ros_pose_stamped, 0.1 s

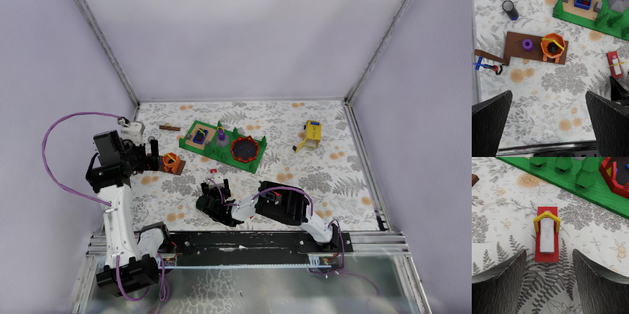R 249 118 28, 95 16 -26, 17 -99 1, 58. L 244 340 263, 76 -6 -64, -8 -100 0, 88. Camera -170 14 965, 51 2 -86, 0 -100 -2
right_pose: {position: {x: 0.2487, y: 0.1178, z: 0.0278}, orientation: {x: -0.790, y: -0.071, z: -0.607, w: 0.049}}
right_gripper: {position: 0.0583}
left_pose: {position: {x: 0.2438, y: 0.3398, z: 0.2631}, orientation: {x: 0.906, y: -0.038, z: 0.421, w: 0.017}}
left_gripper: {position: 0.0881}

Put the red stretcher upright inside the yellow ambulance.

right_pose: {position: {x: 0.2507, y: 0.1216, z: 0.0200}, orientation: {x: -0.790, y: -0.066, z: -0.608, w: 0.050}}
right_gripper: {position: 0.0573}
left_pose: {position: {x: 0.2438, y: 0.3399, z: 0.2632}, orientation: {x: 0.906, y: -0.038, z: 0.422, w: 0.017}}
left_gripper: {position: 0.0892}
